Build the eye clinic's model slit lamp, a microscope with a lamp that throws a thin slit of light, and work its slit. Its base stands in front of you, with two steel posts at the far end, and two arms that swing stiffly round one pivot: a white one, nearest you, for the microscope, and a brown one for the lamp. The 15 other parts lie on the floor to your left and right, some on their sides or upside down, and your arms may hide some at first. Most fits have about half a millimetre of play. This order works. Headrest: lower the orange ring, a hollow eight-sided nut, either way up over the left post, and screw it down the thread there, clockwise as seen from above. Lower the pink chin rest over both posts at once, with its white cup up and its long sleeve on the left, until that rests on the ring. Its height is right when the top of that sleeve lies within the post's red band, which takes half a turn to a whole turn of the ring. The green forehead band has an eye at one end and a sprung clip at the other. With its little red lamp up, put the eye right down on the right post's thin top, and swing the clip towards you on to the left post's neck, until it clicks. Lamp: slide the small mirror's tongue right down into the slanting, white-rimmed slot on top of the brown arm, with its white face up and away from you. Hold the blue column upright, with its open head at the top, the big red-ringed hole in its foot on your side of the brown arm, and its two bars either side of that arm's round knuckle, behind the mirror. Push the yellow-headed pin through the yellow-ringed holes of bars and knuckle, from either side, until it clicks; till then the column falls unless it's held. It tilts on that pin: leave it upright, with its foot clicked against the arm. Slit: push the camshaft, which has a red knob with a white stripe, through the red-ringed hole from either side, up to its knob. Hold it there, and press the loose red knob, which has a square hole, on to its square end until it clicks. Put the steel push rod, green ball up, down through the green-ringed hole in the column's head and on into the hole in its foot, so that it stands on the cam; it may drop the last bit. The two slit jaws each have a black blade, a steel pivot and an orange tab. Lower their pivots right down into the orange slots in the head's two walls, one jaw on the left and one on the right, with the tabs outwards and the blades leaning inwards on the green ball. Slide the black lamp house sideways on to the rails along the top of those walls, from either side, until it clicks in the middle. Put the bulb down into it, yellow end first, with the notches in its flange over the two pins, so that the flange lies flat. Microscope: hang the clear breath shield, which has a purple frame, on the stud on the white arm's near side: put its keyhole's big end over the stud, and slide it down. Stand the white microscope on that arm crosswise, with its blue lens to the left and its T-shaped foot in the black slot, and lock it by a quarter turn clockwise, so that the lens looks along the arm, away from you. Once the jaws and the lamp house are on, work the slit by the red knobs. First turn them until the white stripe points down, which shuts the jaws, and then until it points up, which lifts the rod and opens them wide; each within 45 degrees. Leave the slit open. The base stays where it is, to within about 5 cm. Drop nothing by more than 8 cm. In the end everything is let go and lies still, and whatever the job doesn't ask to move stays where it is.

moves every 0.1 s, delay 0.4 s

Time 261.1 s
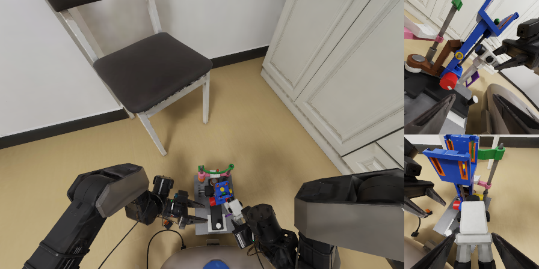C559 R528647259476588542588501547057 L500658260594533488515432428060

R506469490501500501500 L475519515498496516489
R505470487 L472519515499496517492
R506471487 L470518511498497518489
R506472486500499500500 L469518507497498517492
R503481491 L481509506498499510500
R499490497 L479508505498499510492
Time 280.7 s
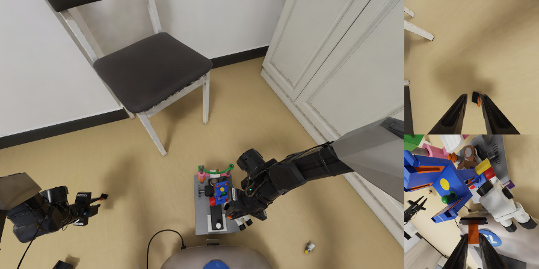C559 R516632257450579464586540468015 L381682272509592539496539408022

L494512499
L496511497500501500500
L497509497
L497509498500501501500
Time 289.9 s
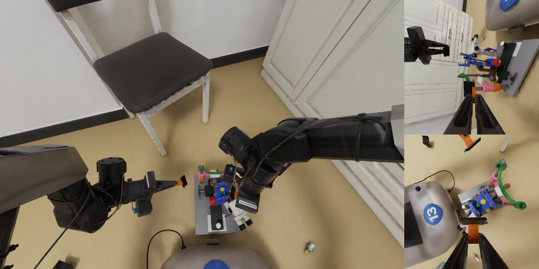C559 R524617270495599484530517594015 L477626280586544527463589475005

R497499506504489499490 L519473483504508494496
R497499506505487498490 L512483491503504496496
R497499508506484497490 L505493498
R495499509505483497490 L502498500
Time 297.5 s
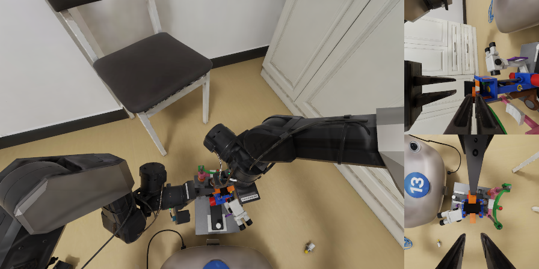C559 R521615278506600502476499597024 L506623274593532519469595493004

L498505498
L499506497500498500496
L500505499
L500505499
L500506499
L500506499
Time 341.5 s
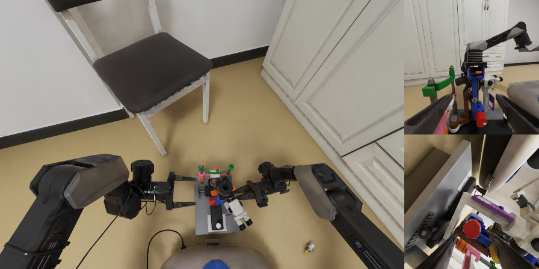C559 R527665277403514478500415448050 L492637276599515502502500400070

R499501498
R499501498
hold
hold
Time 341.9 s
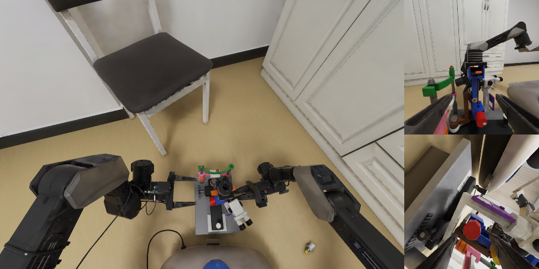C559 R526665277403513478500414448050 L492637276599515502502500400070

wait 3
R496498501
R492497502501501501500
R489497501
R490496500
R493496501
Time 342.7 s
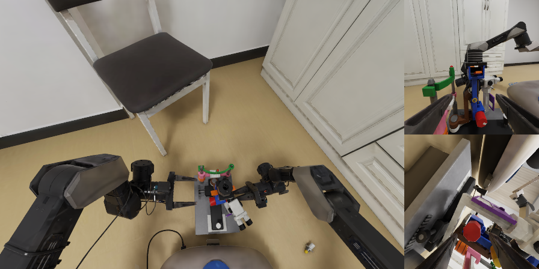C559 R526666276403513478500414449050 L492637276599515502502500400070

R495498500
R494499500
R494499500500500500500
R495500498
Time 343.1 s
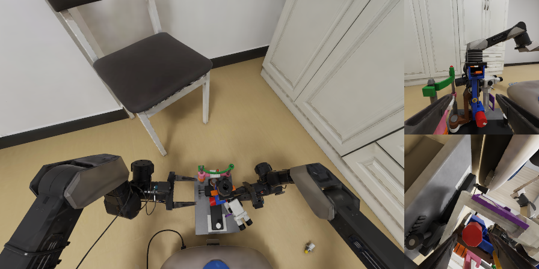C559 R523666276403512479501414448050 L492637276599515502502500400070

R497502498
R499501499
hold
hold
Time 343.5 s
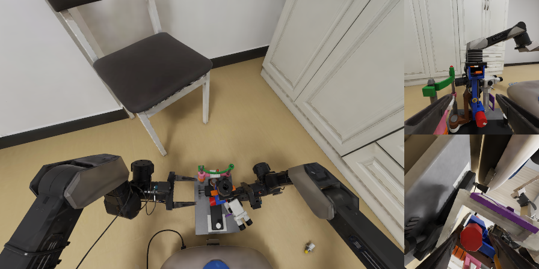C559 R520666276403512479501414449050 L492637276599515502502500400070

hold
hold
hold
R500500500499500500474
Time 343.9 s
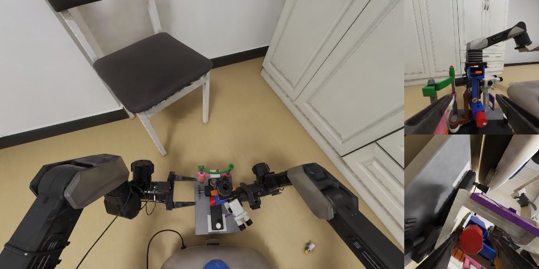C559 R520666275403511478501414448050 L492637276599515502502500400070

R500500501499500500474
R500500500500500500486
R500500500500500501494
R500500500500500501494
R500500500500500500494
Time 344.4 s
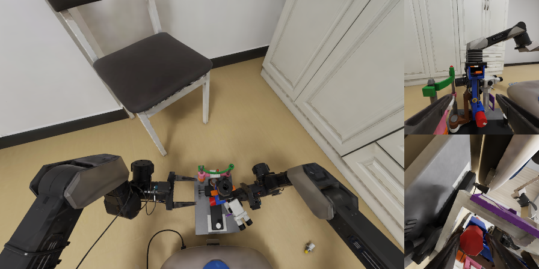C559 R520666275403512478501414449035 L492637276599515502502500400070

R500499500509499502504
R500499500517498504500
R500500500528496507500
R500500500537495509500
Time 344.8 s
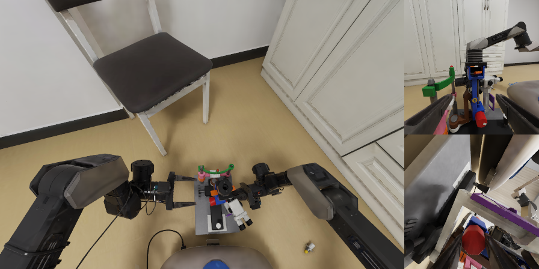C559 R520666275403512478501414449031 L492637276599515502502500400070

R500500500539496509500
R500500500539496509500
R500500499539495509500
R500500500539495509500
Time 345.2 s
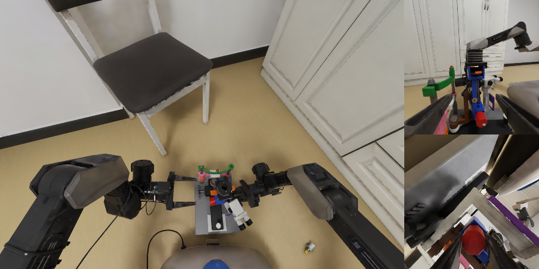C559 R520666275403512478510436423031 L492637276599515502502500400070

R500500500538496509500
R500500500538496509500
R500499499539495509500
R500500499539495509500
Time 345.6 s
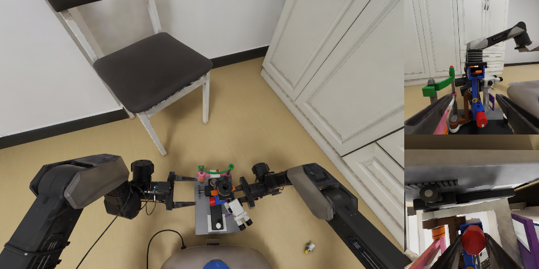C559 R520666275403512478521493403031 L492637276599515502502500400070

R500500499539495509500
R499500499539495509500
R499500500539496509500
R499500500539496509500
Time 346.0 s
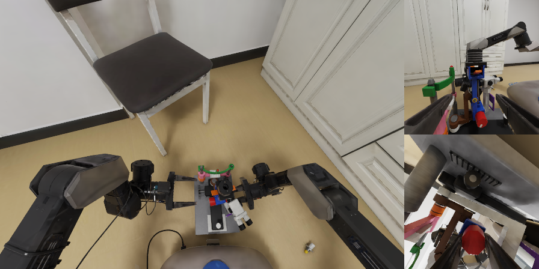C559 R520666275403512478524552418031 L492637276599515502502500400070

R499500499540495509500
R500500499539495509500
R499501499539495508500
R499500500539495509500
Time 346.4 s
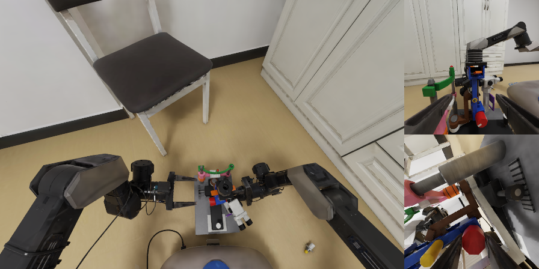C559 R520666275403511479519591464030 L492637276599515502502500400070

R499500500540495509500
R499501500539495509500
R499500500539495509500
R499500500539496509500
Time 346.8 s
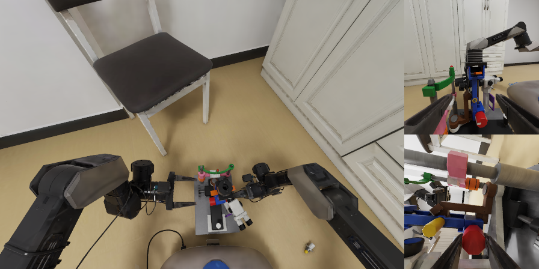C559 R520666275403512478506597524030 L492637276599515502502500400070

R499500500540496509500
R499500499540495509500
R499500500540495509500
R499500500539495509500
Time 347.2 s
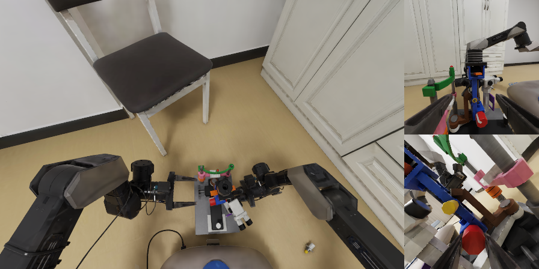C559 R520666275403511478491567574030 L492637276599515502502500400070

R499500500531496507500
R499500500522498505500
R502503500511499501500
R505506499
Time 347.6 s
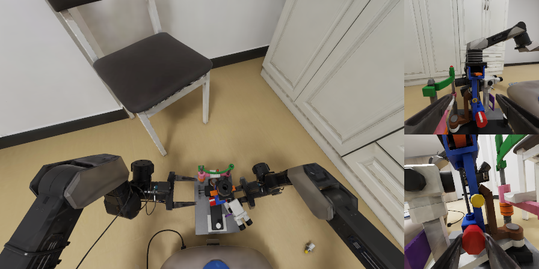C559 R520666275403512478479510597030 L492637276599515502502500400070

R505506499499500497500
R504505499
R503504499500499499500
R502503499
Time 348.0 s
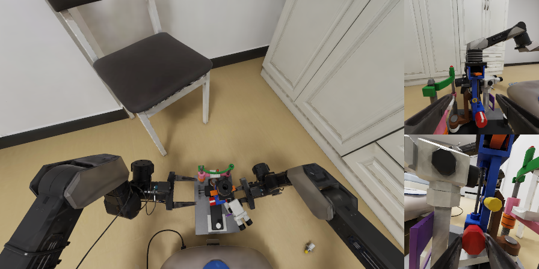C559 R520666275403511478476483596030 L492637276599515502502500400070

R501504499
R502504499
R502503499500499499500
R502503499
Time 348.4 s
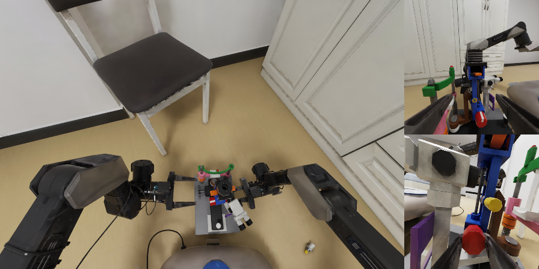C559 R520666275403512477475483595030 L492637276599515502502500400070

R502503500499499499500
R502502500
R502502500500499500500
R502501500
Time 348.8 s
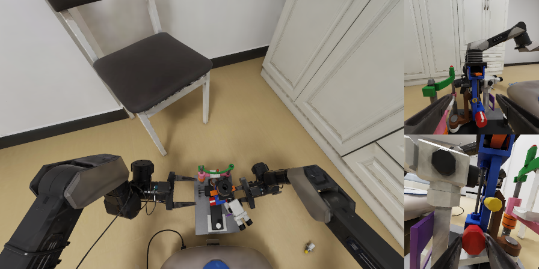C559 R520666275404512476475483595030 L492637276599515502502500400070

R502502500500498499500
R502499503
R502497505501498500500
R502497504
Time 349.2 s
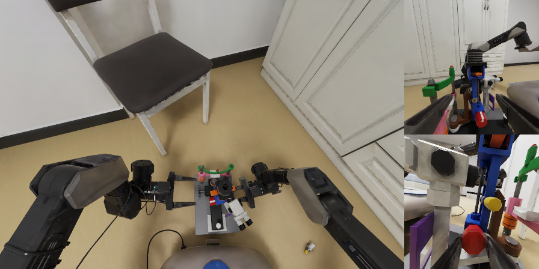C559 R520666275404512475473483595030 L492637276599515502502500400070

R502498504
R502498504
R501497503501500501500
R501498502
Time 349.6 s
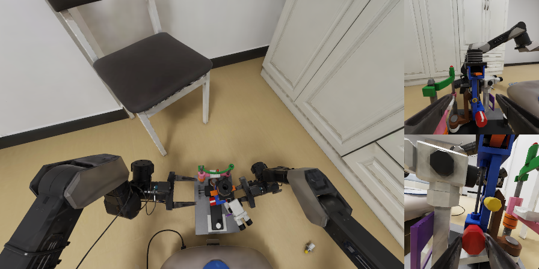C559 R520666275404513474472483595030 L492637276599515502502500400070

R500498502
R500498502
R500498502
R500498501
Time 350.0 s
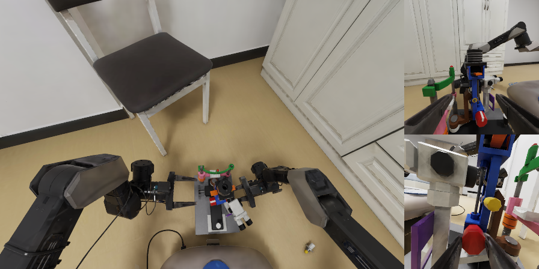C559 R521666276404513474472483595030 L492637276599515502502500400070

hold
hold
hold
R496498500501500499509 L502511498494500503494
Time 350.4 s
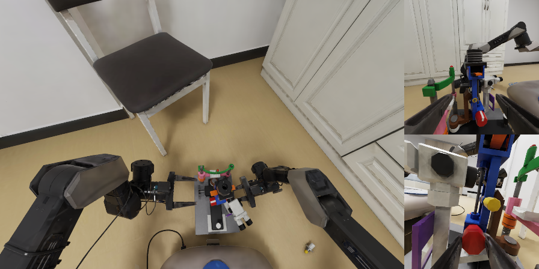C559 R521666276404513474472483595030 L492637276599515502502500400070

R493498498501499498500 L505522496487499505494
R494498499502498497500 L506525497484498506490
R495497499 L504525496484498506493
R495498499 L503524495484498506491
R495498499501499499500 L502523496484497506494
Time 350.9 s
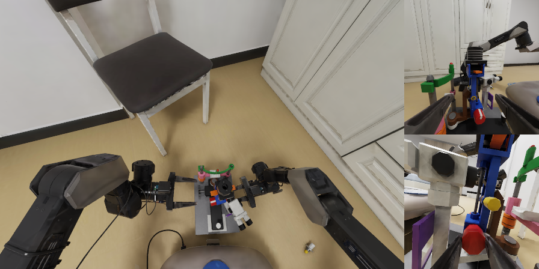C559 R521666276404513475473482595030 L492639276598518502503495400066

R495498498 L502522495484498506490
R495497499501499499500 L502522494485498506493
R496498499501500499500 L503522495485498506492
R498498500 L504523493485498506495
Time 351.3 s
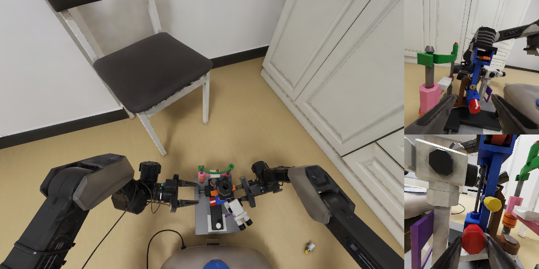C559 R521666276405516475472482594030 L494648275597526500507473404054

R499498500501500498500 L507523492486498506500
L509521491488499505500
L509518492490499504500
L509513495494499502500
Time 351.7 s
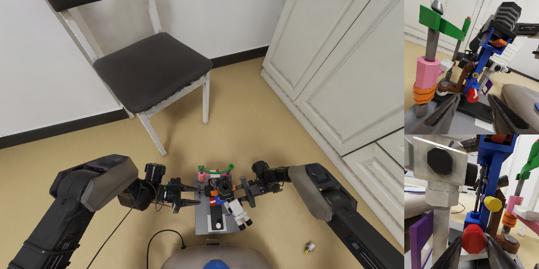C559 R521666276405518475472482594030 L494655274594534497514455412044

L510508497
L509506497
R499500500500500499500 L508505498
L507505499
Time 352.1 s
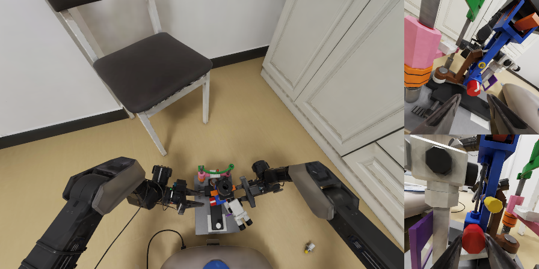C559 R521666276405520475472482594030 L498662272592539494519443420042

L508505499
L507504499
R500500500500500499500 L504503498
L501502499
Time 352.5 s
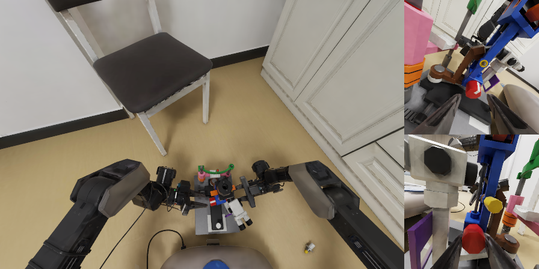C559 R521666276405520475472483594030 L501664272592539493519442421042

R500500501501500498500 L499502500
L500502499
hold
R501501499500500498500
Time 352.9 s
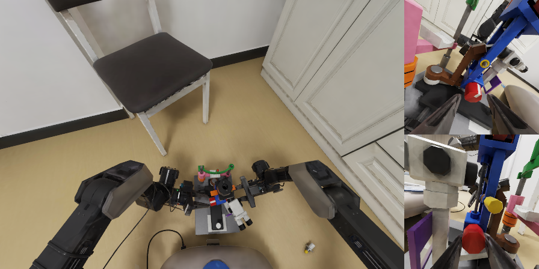C559 R521666276405521475471483594030 L503664271592539493519442421042

hold
hold
hold
hold
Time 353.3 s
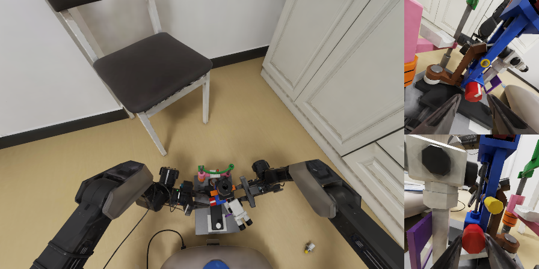C559 R521666276406522475471483594030 L503665271592539493519442421042

L504502500
L508504499
L511505498
L511506497
L508504499
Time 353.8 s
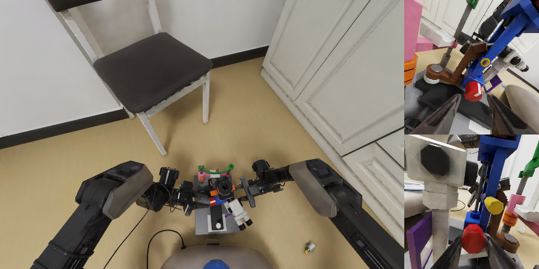C559 R521666276406523475471483594030 L503665271592539493519441421042

L505503499
L502501500
hold
R501500500500500500504 L500500500501500500471
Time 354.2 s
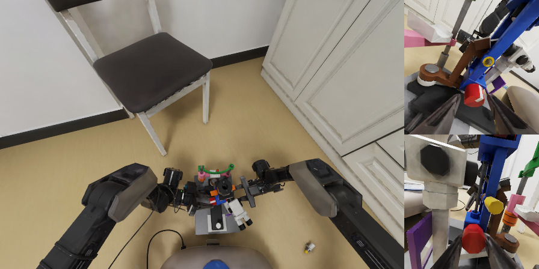C559 R521666276406523475471483594030 L506667271592539493519442421042

L500500500501500500472
L500500500500500500484
L500500501500500501485
L500500500500500501485
